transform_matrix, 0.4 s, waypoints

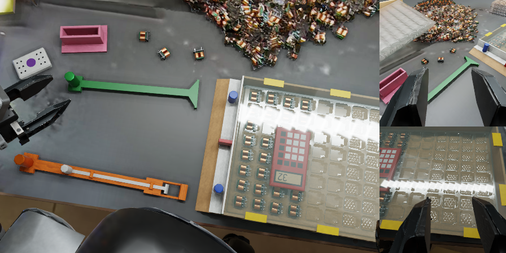R 236 -264 104, 73 36 -58, 42 -91 -4, 41. L 167 274 176, 89 -37 -26, -38 -92 2, 41. Camera 100 17 724, 20 11 -97, 47 -88 0
right matrix: 0.545 0.416 0.728 0.236 0.213 -0.908 0.360 -0.264 0.811 -0.041 -0.583 0.104; gripper: 0.041
left matrix: 0.250 -0.383 0.889 0.167 -0.082 -0.923 -0.375 0.274 0.965 0.021 -0.262 0.176; gripper: 0.041

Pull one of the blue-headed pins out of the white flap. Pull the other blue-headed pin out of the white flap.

right matrix: 0.399 0.784 0.475 0.215 0.549 -0.619 0.561 -0.179 0.734 0.037 -0.678 0.100; gripper: 0.040
left matrix: 0.234 -0.718 0.656 0.252 -0.237 -0.696 -0.678 0.160 0.943 0.003 -0.333 0.106; gripper: 0.040
